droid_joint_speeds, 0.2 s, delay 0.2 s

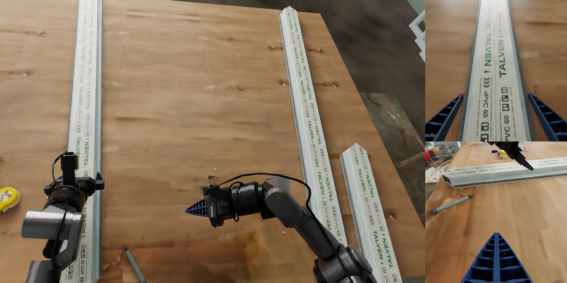R joints -58 -27 30 -81 93 -66 44, 436 116 87, 3 84 -54, 100 -4 0, 0. L joints -28 59 -7 -81 -131 -48 -103, 578 461 47, 78 7 -62, 9 -100 0, 101. Camera 145 203 941, 53 -18 -83, -9 -98 15

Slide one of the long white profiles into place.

[0.00, 0.00, 0.00, 0.00, 0.00, 0.00, 0.00, 1.00, 0.08, -0.04, 0.01, -0.02, -0.04, 0.05, 0.00, 0.00]
